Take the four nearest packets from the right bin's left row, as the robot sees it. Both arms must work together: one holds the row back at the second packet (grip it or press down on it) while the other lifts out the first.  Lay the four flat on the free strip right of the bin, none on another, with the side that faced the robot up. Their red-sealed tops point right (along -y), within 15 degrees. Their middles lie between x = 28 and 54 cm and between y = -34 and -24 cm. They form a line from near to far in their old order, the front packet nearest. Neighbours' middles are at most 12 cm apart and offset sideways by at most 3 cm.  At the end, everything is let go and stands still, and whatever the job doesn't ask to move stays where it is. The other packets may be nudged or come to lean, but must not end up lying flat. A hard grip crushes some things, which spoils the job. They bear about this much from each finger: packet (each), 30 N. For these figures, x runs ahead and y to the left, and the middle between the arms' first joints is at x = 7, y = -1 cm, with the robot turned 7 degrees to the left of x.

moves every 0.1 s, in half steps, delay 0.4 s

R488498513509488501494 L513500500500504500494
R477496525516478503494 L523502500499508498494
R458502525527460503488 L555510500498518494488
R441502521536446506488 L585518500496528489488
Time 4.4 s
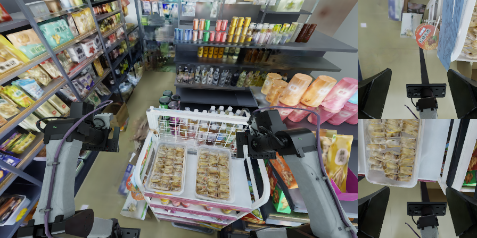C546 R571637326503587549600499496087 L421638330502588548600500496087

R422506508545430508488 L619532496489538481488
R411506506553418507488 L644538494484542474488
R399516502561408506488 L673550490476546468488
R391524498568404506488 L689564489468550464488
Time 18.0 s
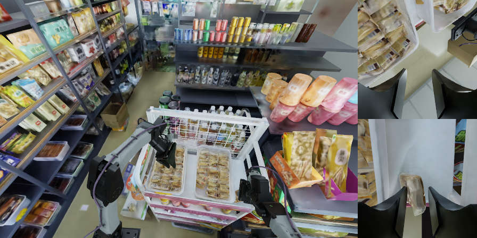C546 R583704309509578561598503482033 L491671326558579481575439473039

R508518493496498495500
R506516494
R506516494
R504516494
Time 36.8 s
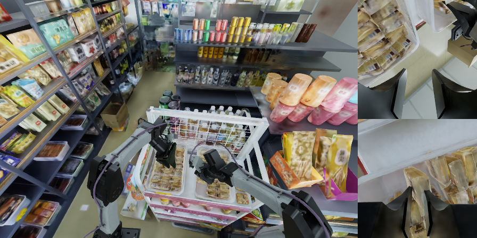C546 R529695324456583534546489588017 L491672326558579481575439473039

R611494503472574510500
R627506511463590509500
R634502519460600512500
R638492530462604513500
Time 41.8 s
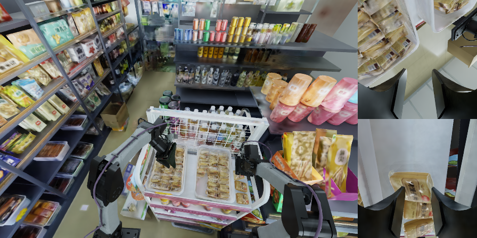C546 R590708338510590543599496484040 L491672326558579481575439473039

R502512493499496498509
R499510490497496499509
R490488491500496500500
R483466493504494499500
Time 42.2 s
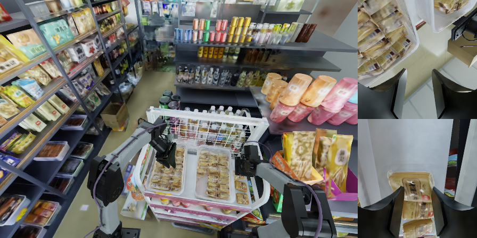C546 R590709337510590542599495486041 L491672326558579481575439473039

R475434496513490500494
R470402498519486500494
R459388504525472500491
R451388506526460501495
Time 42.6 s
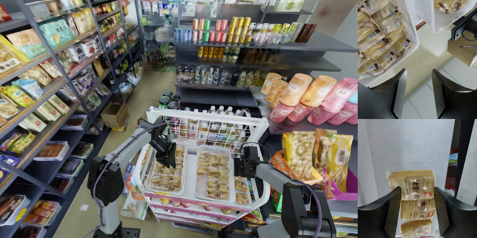C546 R590710336510590542599495487050 L491672326558579481575439473039

R427410509522434501492
R403426508520412502495
R370448503518384502493
R350458495520368503495
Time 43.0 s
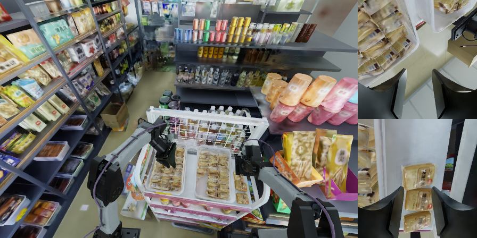C546 R587698337509585552600494493041 L491672326558579481575439473039

R334460492525358506500
R327460491530354508500
R332466491532364512500
R339476493529374515500
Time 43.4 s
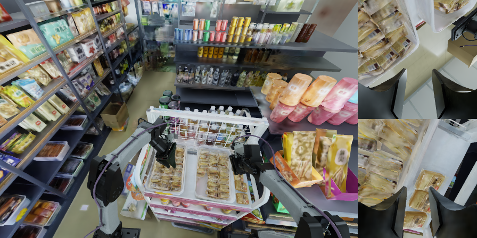C546 R572691337483581557591491540031 L491672326558579481575439473039

R364496493519398517500
R384508496510418518500
R416514498503446516500
R438514498498464513500
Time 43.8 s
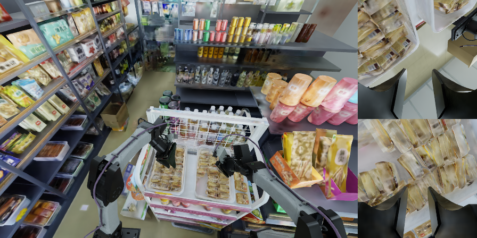C546 R552690335452576544554486583031 L491672326558579481575439473039

R456500501498478511500
R463490504500484513500
R468480505502488512500
R471478502502490512500
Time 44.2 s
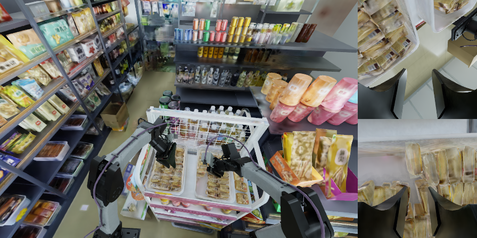C546 R538698333438575522521488597031 L491672326558579481575439473039

R471476502502490512500
R471476502502490512500
R471476502502492512500
R471476502502492512500
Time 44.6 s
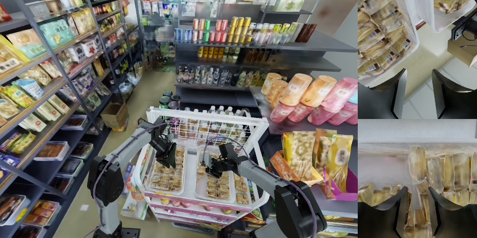C546 R537700333437575520518489598031 L491672326558579481575439473039

R475480500501492510500
R483486500499494509500
R491494499
R499500496
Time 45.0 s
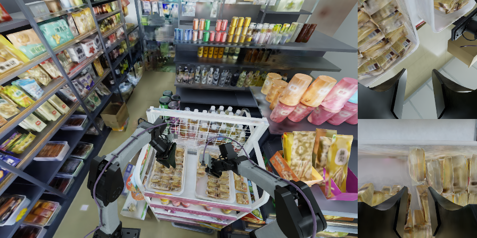C546 R536699334435574520517488598031 L491672326558579481575439473039

R502504495
R503504497
R505504496
R505504496
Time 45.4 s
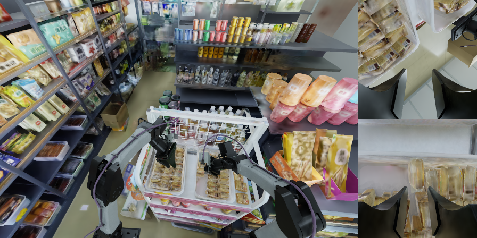C546 R533696334432571518515489598031 L491672326558579481575439473039

R505504496
R505504496
R503504497
R503504497
R503504497
R501508497
R499512498497500497500
R496524499492500496500
R489532500490498495500
R484534503490496495500
R479530505492496494500
R481520507494496496494
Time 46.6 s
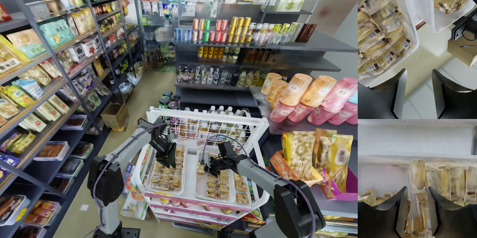C546 R533697334432571517514490599031 L491672326558579481575439473039

R487514505497498497494
R491506505499500498488
R493500505501500497488
R495498504501500497488
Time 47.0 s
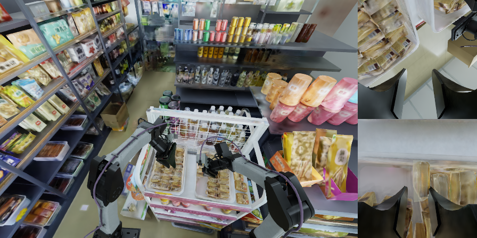C546 R532704333433574511512496599030 L491672326558579481575439473039

R494500502501500497492
R494500502501500497494
R494498502502500499494
R494498502502500499504
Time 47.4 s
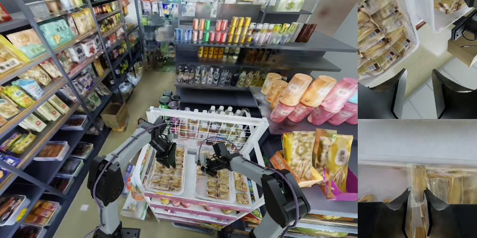C546 R531705333433574509512498599017 L491672326558579481575439473039

R495498504
R495496504
R497494503
R499472503508500504500
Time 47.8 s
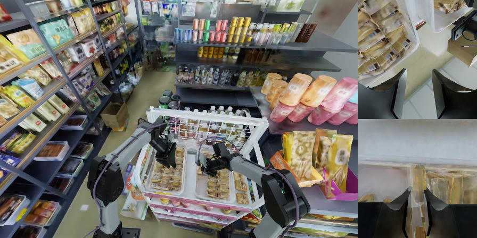C546 R531705333434574509511498599017 L491672326558579481575439473039

R500452500515500505500
R502420495525500510500
R505388490534502513500
R512378485534508513500
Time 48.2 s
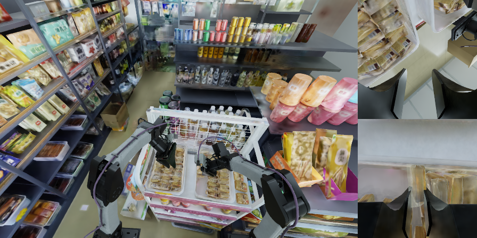C546 R531705333435575509511497599017 L491672326558579481575439473039

R517386483530514513500
R542414494514536510500
R565436503501556508500
R598464521486584507500
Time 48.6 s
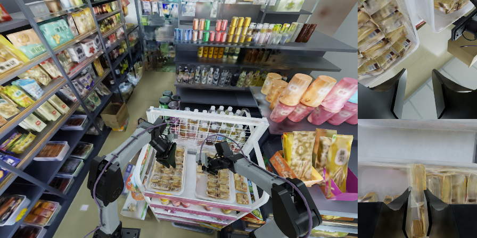C546 R531694333432571518511486598017 L491672326558579481575439473039

R623482535475604509500
R647496546469624513500
R657500549466634518500
R660496552472636523500
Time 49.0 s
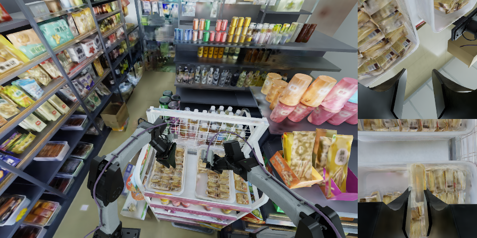C546 R535678333432564536530479593017 L491672326558579481575439473039

R659490554477636525500
R646490555485622522500
R636494556488610519500
R613502545490584514500
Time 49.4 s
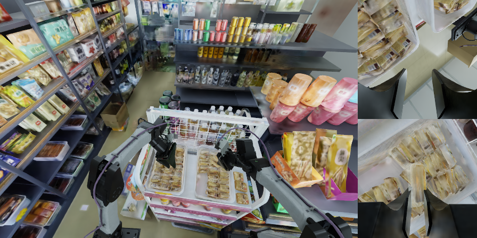C546 R553679340454569555574495568017 L491672326558579481575439473039

R595504536494564508500
R567500523499542504500
R547494513503528501500
R536490511504518499500
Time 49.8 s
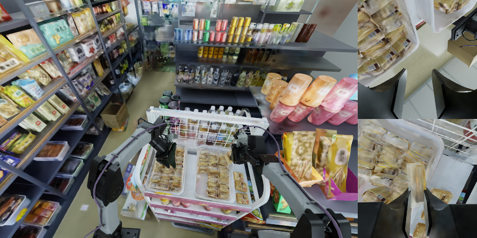C546 R573680349482574565598509517017 L491672326558579481575439473039

R531488510506514498500
R531488510505514496500
R530488508505512496500
R530488508505512496500
